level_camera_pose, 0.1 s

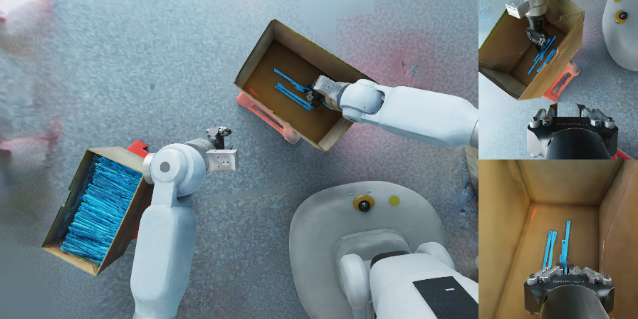R 97 1159 102, -38 91 19, 46 1 89, 6. L -111 909 -45, 20 97 14, 4 14 -99, 36. Camera 1515, -10 99 -11, 100 10 0
R524790276462591519546501589006 L472727239520597514504514401036

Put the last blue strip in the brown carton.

R524791275463591519546500589000
